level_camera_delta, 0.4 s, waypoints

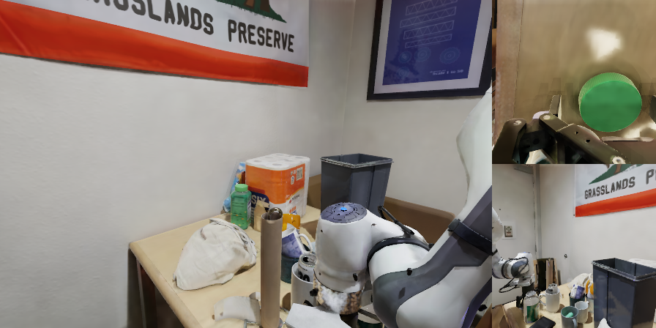R 188 497 400, 7 99 9, -80 0 61, 88. Camera 511, 0 21 98, 100 -1 0

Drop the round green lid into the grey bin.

R496502502500499500499
